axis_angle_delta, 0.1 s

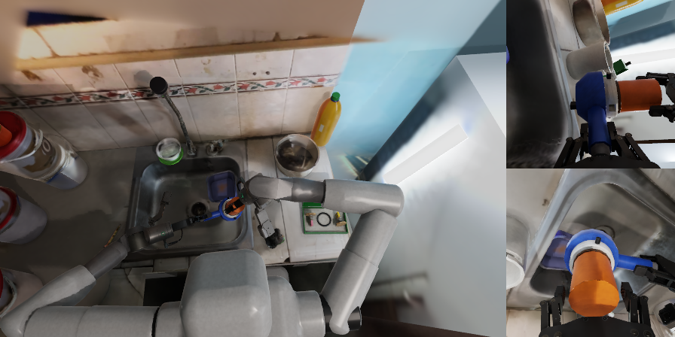R 350 7 339, 16 32 -93, -56 81 18, 71. L 337 120 274, 33 -91 -26, -15 -33 93, 24. Camera 42 -45 1238, 45 -2 -89, -8 -100 -2

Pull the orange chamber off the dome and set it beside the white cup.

right position: 0.0 0.2 -0.5; rotation: 0.98 0.17 -0.08 0.4; gripper: 3.1
left position: 0.0 0.0 0.0; gripper: 0.0
